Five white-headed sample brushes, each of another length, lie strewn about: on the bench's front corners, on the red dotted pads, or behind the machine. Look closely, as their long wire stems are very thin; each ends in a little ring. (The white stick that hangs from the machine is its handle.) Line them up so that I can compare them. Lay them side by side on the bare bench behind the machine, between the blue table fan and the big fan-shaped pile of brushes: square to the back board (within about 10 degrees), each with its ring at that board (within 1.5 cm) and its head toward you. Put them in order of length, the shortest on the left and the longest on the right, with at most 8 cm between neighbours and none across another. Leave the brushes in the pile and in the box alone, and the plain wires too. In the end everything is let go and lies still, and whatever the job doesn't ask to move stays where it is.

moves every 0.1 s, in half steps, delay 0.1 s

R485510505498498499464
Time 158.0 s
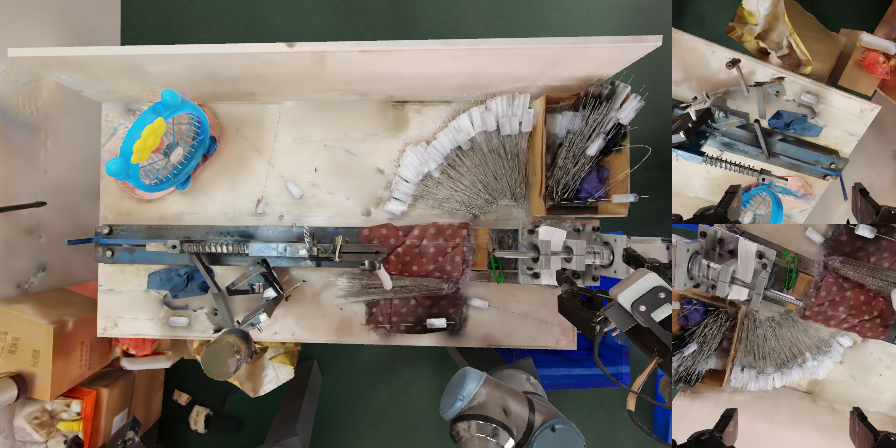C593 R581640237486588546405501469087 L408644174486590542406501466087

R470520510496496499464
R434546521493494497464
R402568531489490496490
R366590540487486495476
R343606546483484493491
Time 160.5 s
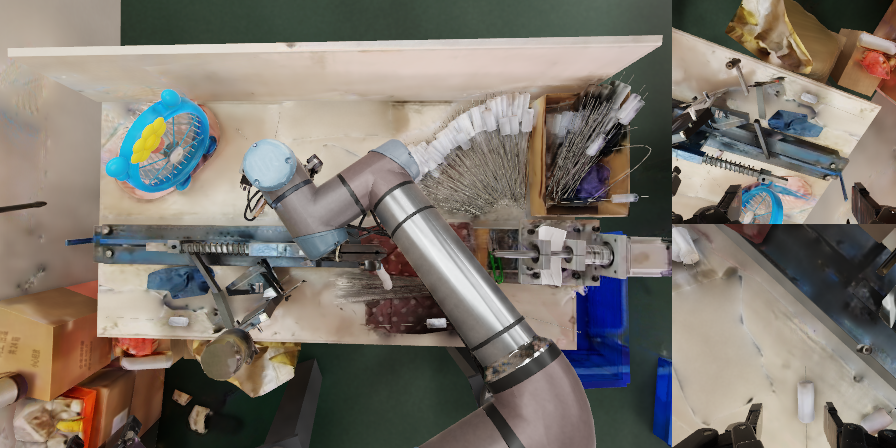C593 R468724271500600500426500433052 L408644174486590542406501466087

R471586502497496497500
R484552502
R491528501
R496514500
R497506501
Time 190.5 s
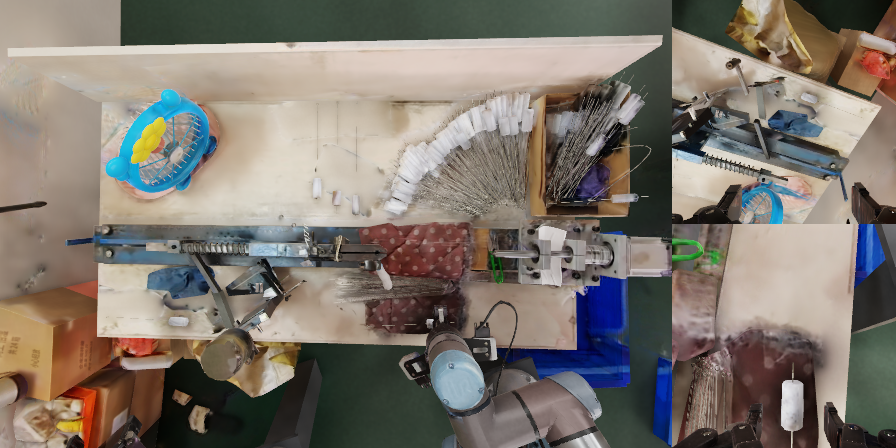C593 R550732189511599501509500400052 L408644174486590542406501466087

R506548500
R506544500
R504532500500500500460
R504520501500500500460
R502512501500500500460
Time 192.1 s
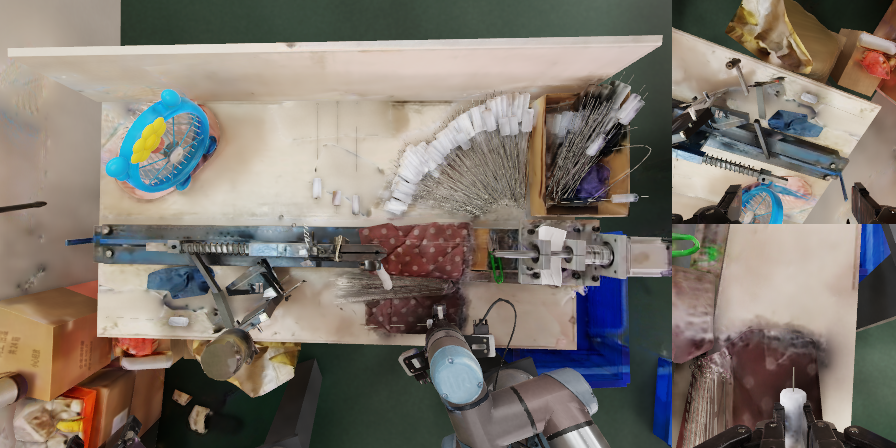C593 R549731191511599501507500400016 L408644174486590542406501466087

R406328586501526515490
R392334606501532515490
R380352627501540513490
R372370641500544511490
R366392656501552509490
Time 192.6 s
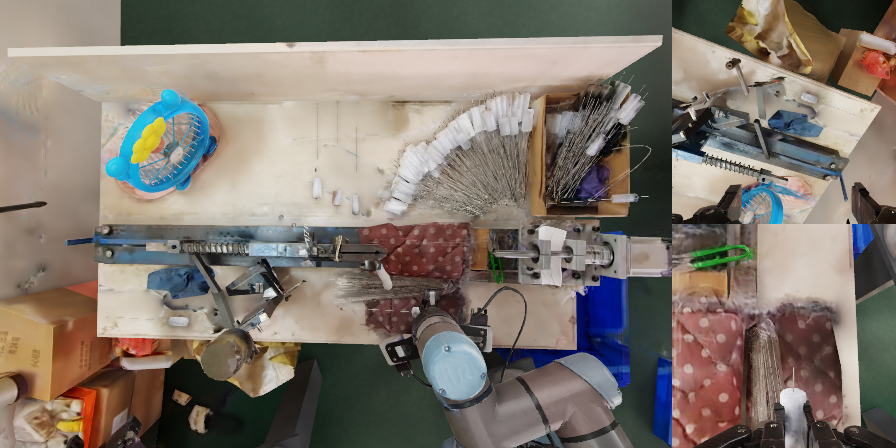C593 R533704206503600500491500400016 L408644174486590542406501466087

R363410665500558504490
R360436671499564502490
R356456676500568500490
R353486674499574497490
R350508671497578497490
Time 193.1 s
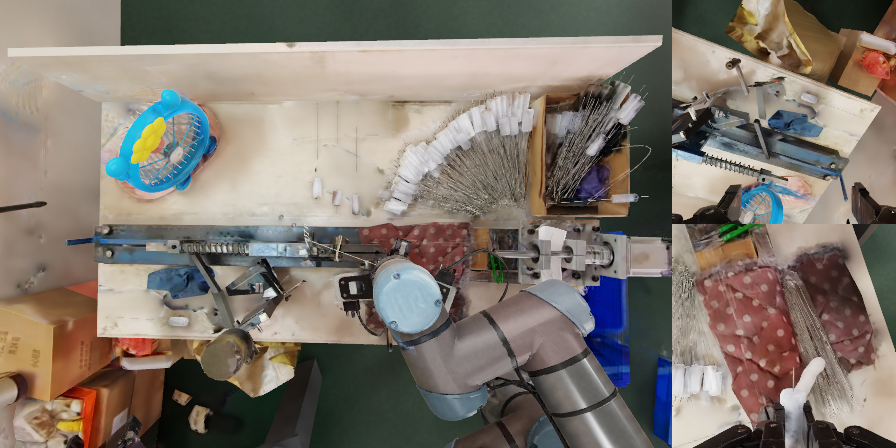C593 R515694229501600499463500407016 L408644174486590542406501466087

R345536661497582497490
R342558653495584496490
R338580641495586496490
R336596629497588497490
R335608620497588497490
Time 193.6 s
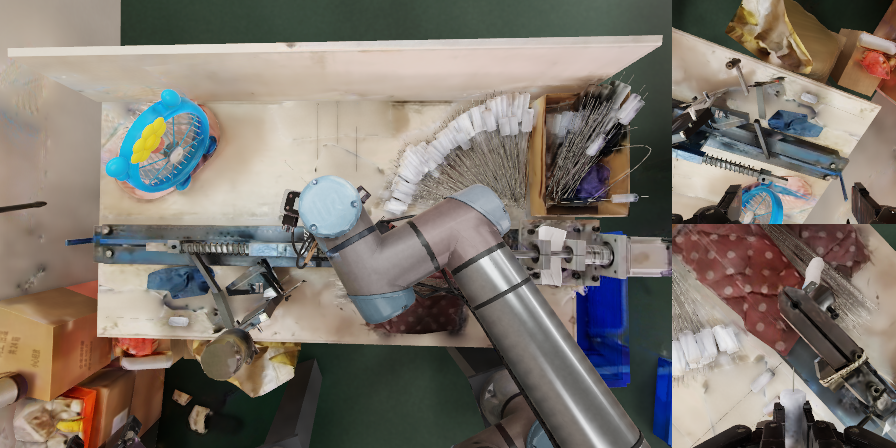C593 R492699254502600497428500431016 L408644174486590542406501466087

R332616613499590497490
R332620606501590498490
R330624601500590500490
R343624589502580501490
R358624578502572501490
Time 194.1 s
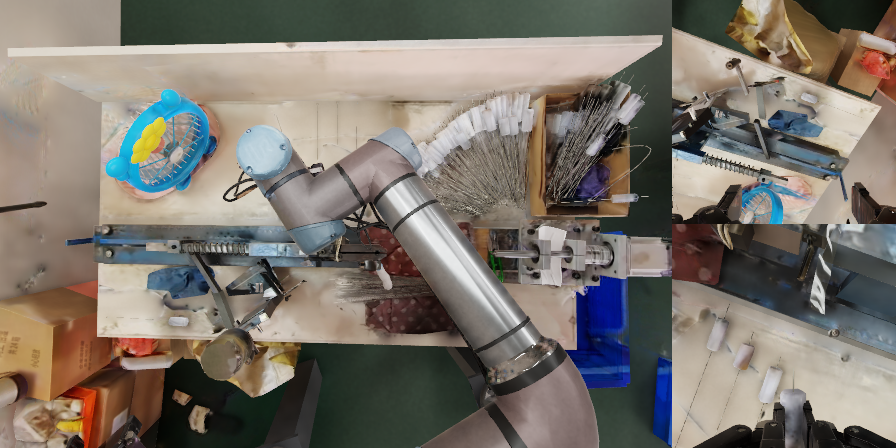C593 R468716271502600495404500471016 L408644174486590542406501466087

R393612555502554501490
R423598537502538501490
R453570522502522501490
R472544511502512501490
R483524504
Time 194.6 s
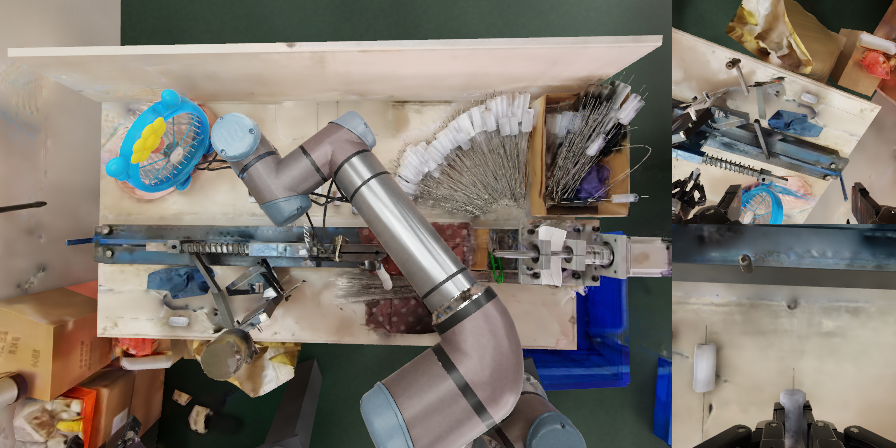C593 R453732279500600496400500498015 L408644174486590542406501466087

R489510500
R494504500
R494500500
R496498500
hold
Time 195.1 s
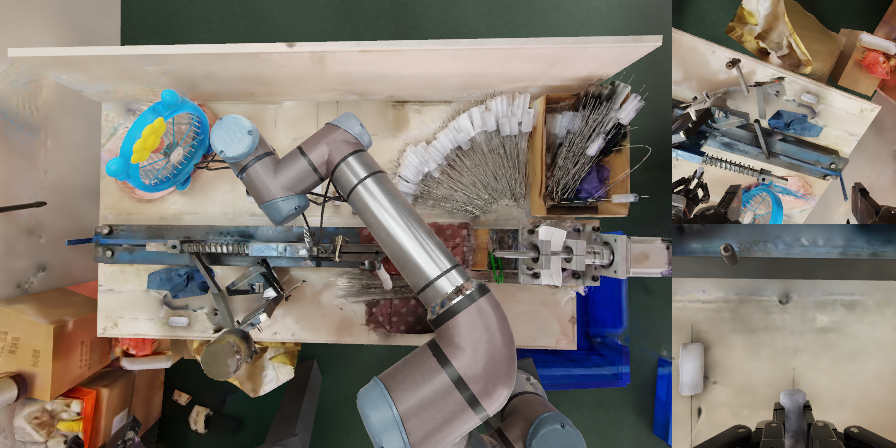C593 R452735280500600496400500500015 L408644174486590542406501466087

hold
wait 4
R502512505
R503524514
R502538518
R503550520
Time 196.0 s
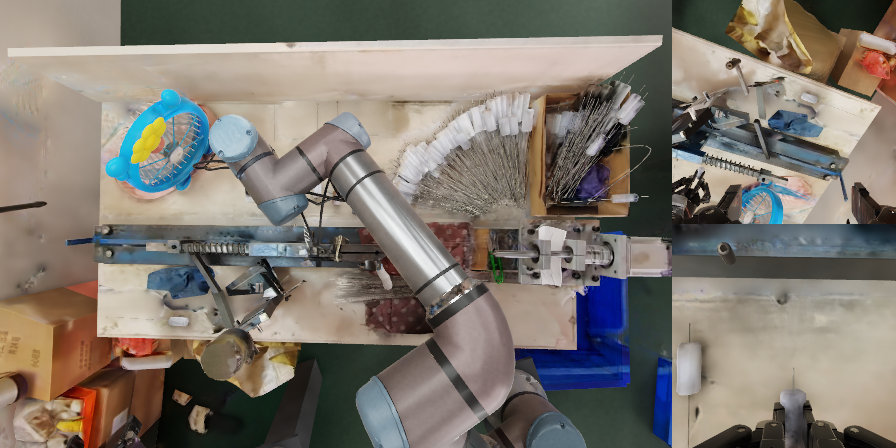C593 R451735280500600496400500500015 L408644174486590542406501466087

R504548519
R503546514
R503534510500500500520
R502524507500500500520
R503516503500500500520
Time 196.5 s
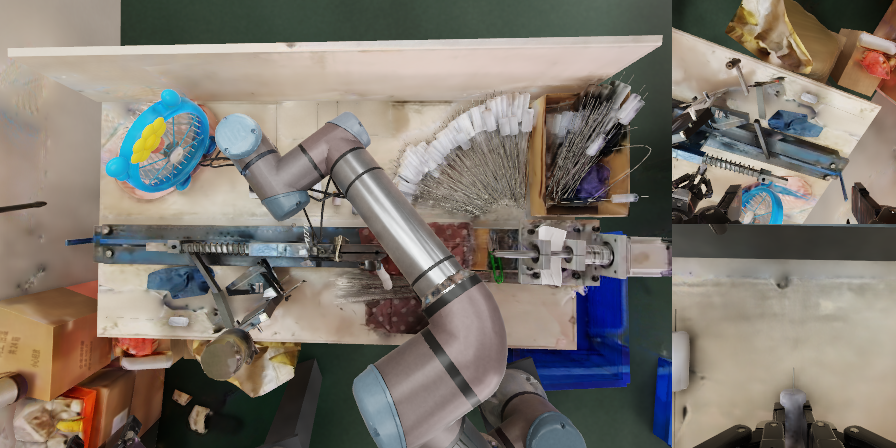C593 R451742282500600496400500500015 L408644174486590542406501466087

R501510503500500500520
R501506503500500500516
R502504501
R502504501
R502502501
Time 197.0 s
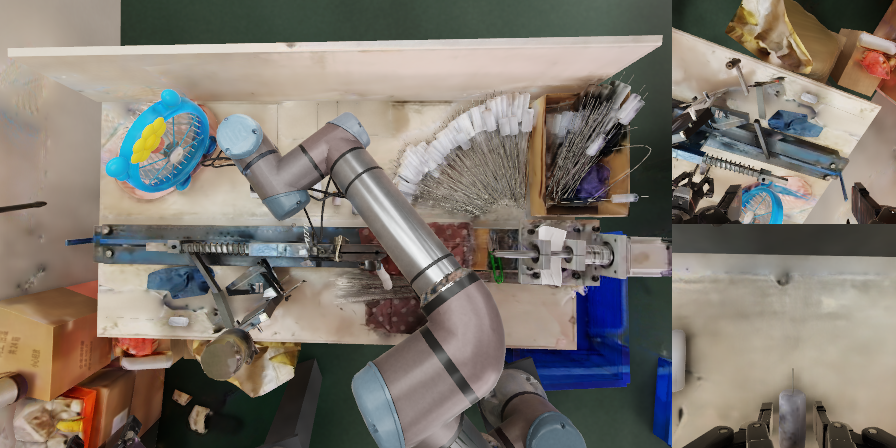C593 R451743282500600496400500500036 L408644174486590542406501466087

hold
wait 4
R502478501 L495518502498492499464
R504460501 L492534505496484499464
R523424496 L480576512491466496464
R542390493 L471610519487452495490
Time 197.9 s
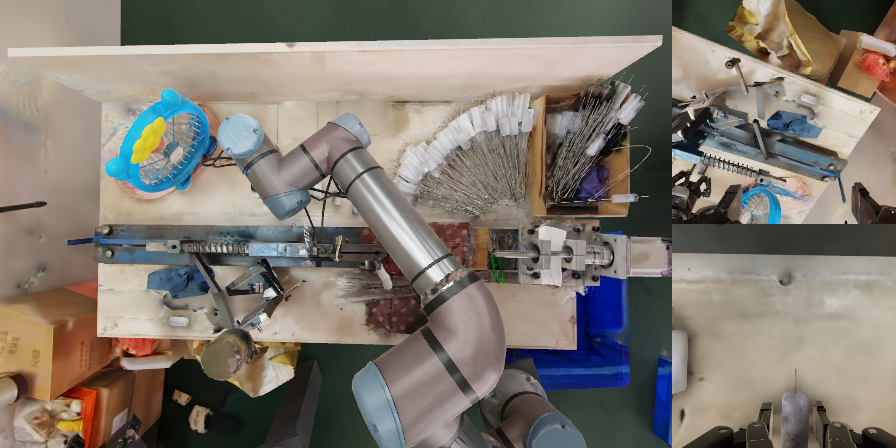C593 R452743282501600496400501500036 L408646175485590541407501463080

R584376483 L461648523482436491479
R624376473503500499500 L455674528481424488495
R658386463 L450692530481416484500
R682398457 L447702531479412481500
R696410454 L447708531480410479500
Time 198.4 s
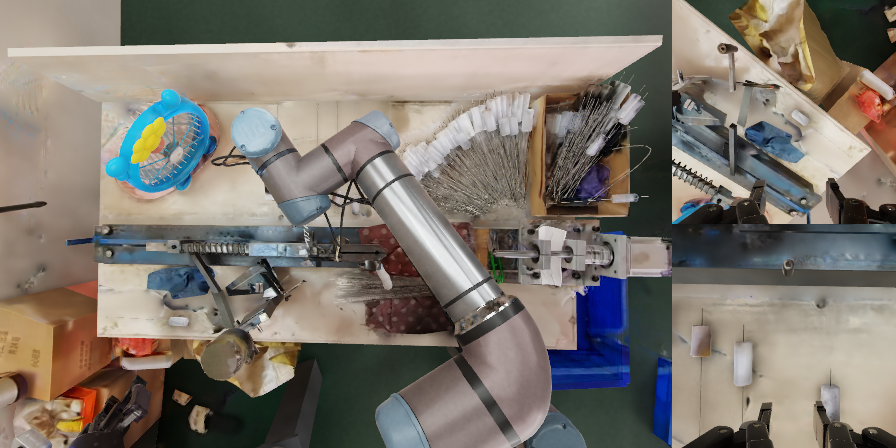C593 R468724279501600496400501500036 L402670179478594525427502431052

R704418451504500501500 L448710529481408478500
R706420450 L449710527482410474500
R707420448 L450712528484410470500
R706418450 L453712527486416469500
R706416450504500500500 L456714526488422470500
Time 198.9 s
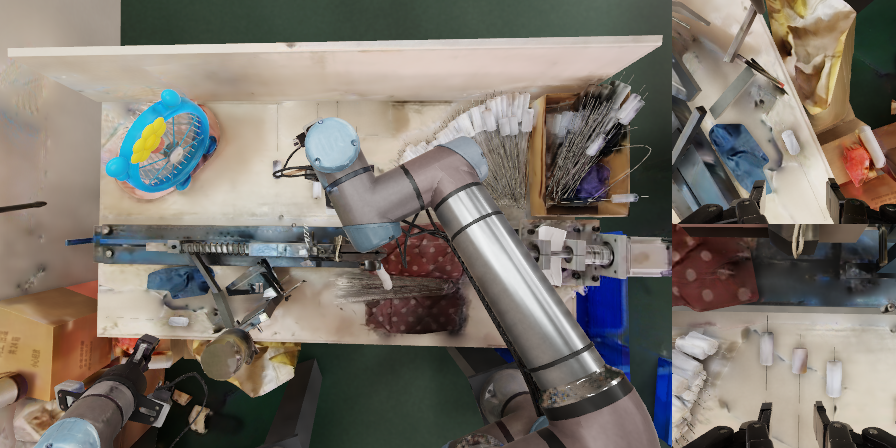C593 R496713273500600497400500500036 L395698184482598508462501407052

R706414450 L462702520493436474500
R705414449 L469690514495450479500
R691420450 L478656507497466486500
R679426454 L486626503497478490500
R646440462 L491584501498488495500
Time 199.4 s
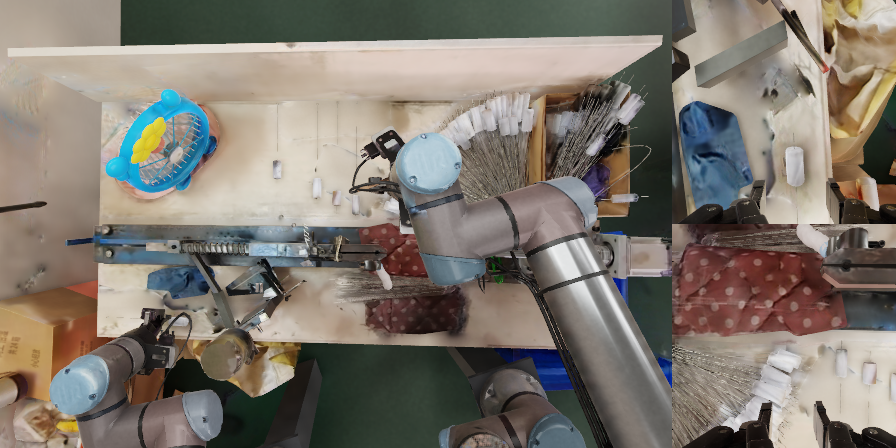C593 R527701266501600499400501500036 L389727187494600501493500400052

R617454469 L494552498499494497500
R577468479 L496528499
R546480486 L499514497
R524488492 L499508497
R512494496 L501504498
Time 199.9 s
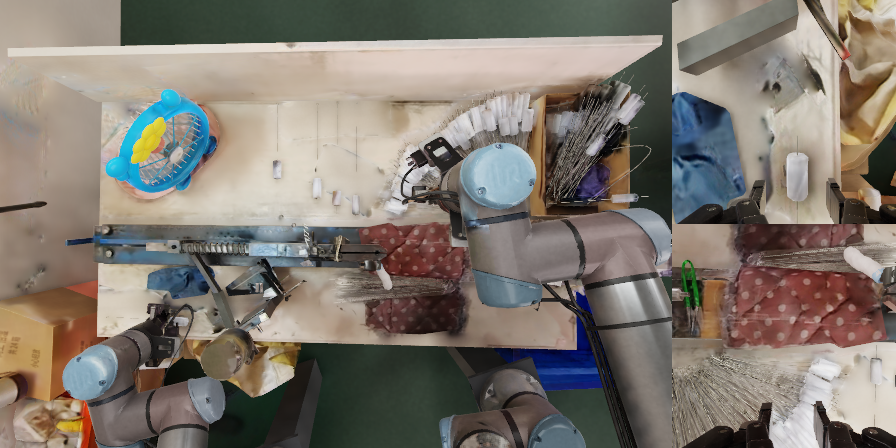C593 R543694262501600499400501500036 L388735187495600500496500400052

R505496498
R503498499
R501498498
hold
hold
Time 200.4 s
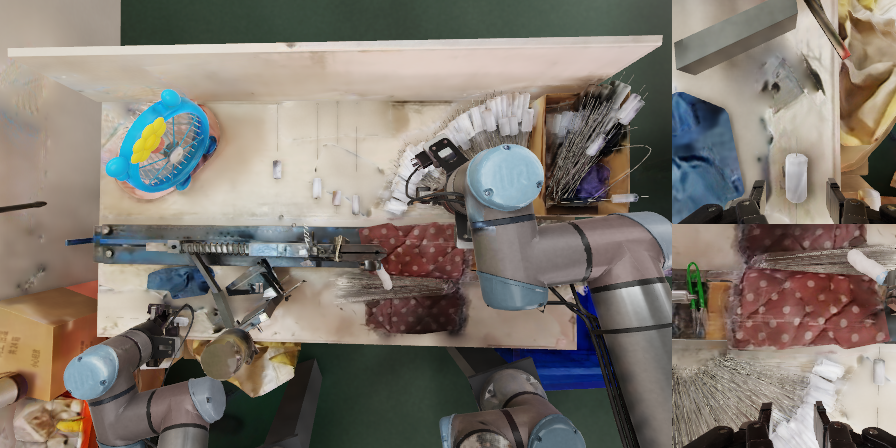C593 R544694261501600499400501500036 L388735187495600500497500400052

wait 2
L500512500
L501526498
L501540498
L500550496
L499550497
L499546497
L498534499500500500460
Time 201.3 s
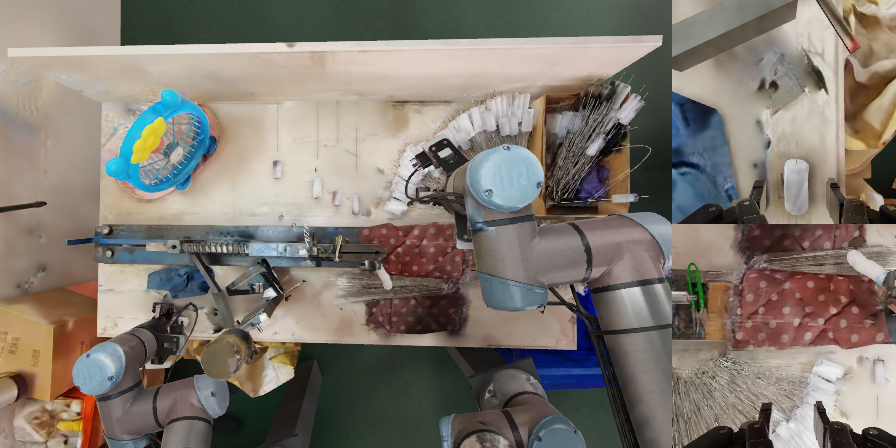C593 R544694261501600499400501500036 L389741186495600500497500400052

L498522499500500500460
L500512500500500500460
L500506500
L500504500500500500462
L500502500500500500478
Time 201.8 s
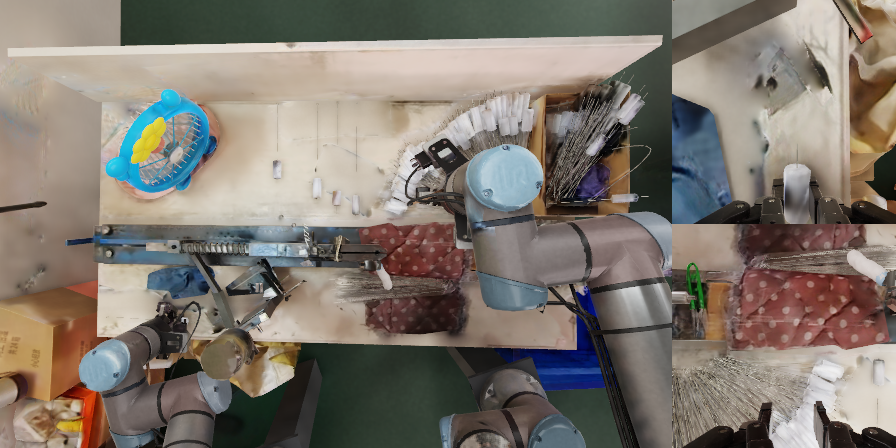C593 R544694261501600499400501500036 L388744186495600500497500400018

L500502500500500500485
L501500498500500500485
L501500498500500500484
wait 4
L500480500
L502460501
L513412505500506500490
L522370515502512501490
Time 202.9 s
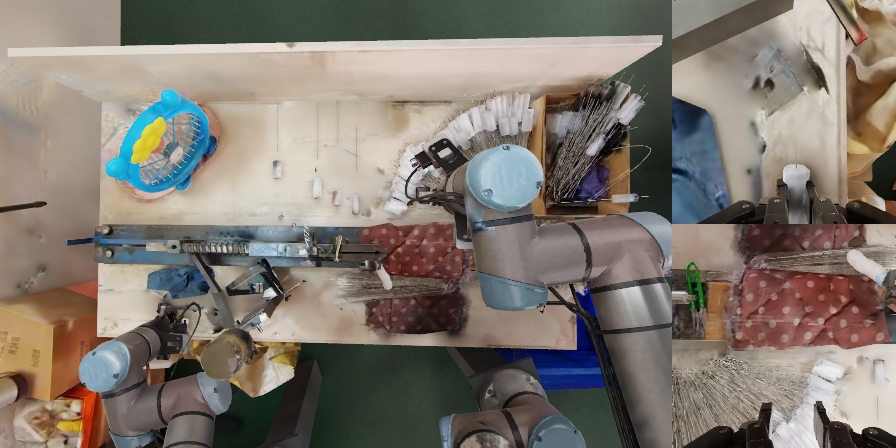C593 R544694261501600499400501500036 L389742186495600500497499400015

L546334526503524503490
L563310535505532504490
L584300548504544506490
L598298557506552507490
L609302568504558506490
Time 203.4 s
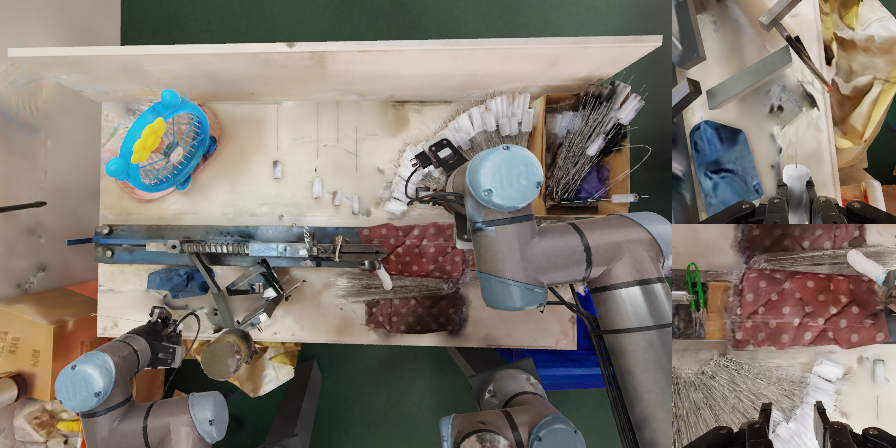C593 R544694261501600499400501500036 L397717191494600502482500402015

L614304577503562503490
L618312589499564502490
L620318600497566501490
L623336619493566502490
L626352635491568501490
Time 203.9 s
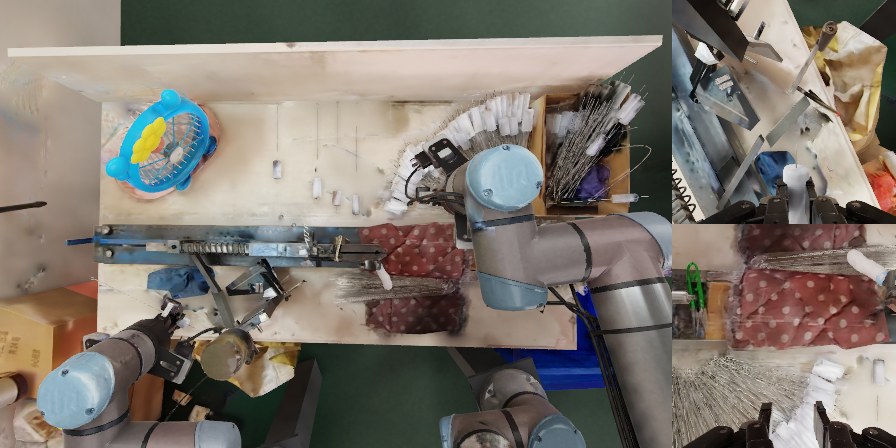C593 R544694261501600499400501500036 L412692202493600504454500411015

L629388653487568501490
L631418669485568501490
L633462676481566504490
L633498681481566505490
L632546674481562510490
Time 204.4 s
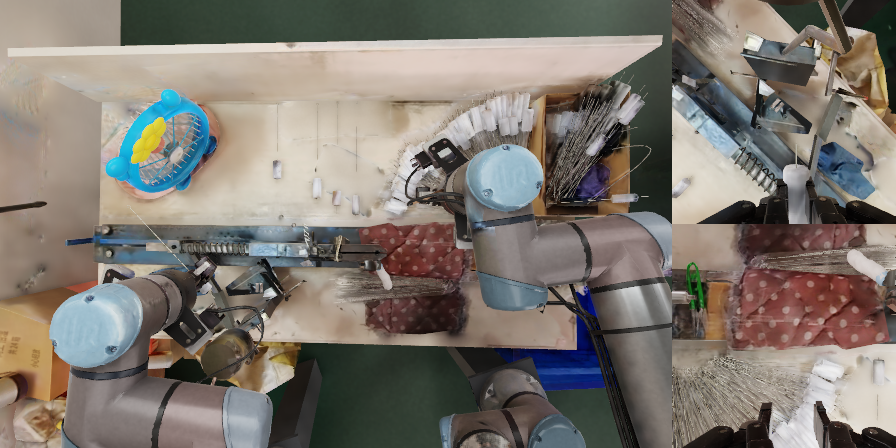C593 R544694261501600499400501500036 L431676225493600499426494433015

L629582664482560512490
L623620647485556516490
L618646632488554519490
L608666619495552517490
L601678610498552516490
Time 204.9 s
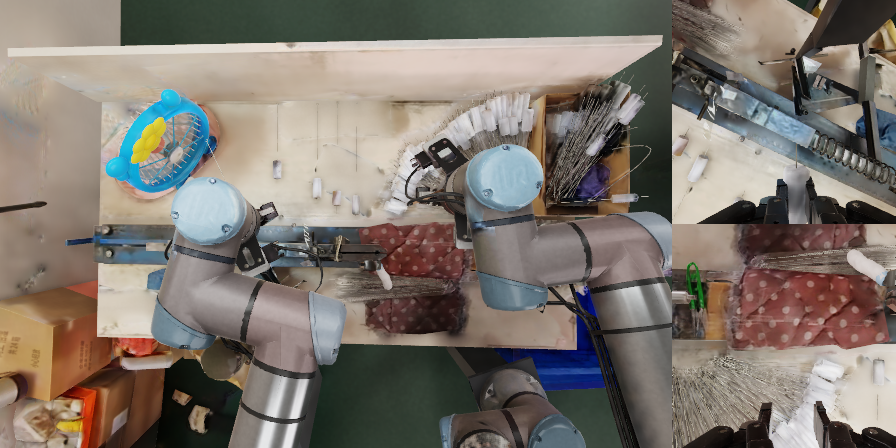C593 R544694261501600499400501500036 L450689249485599493410484459015

L586686611504556506490
L572690614510558495490
L550684610513556484490
L531676602512552475490
L517648577509540476490
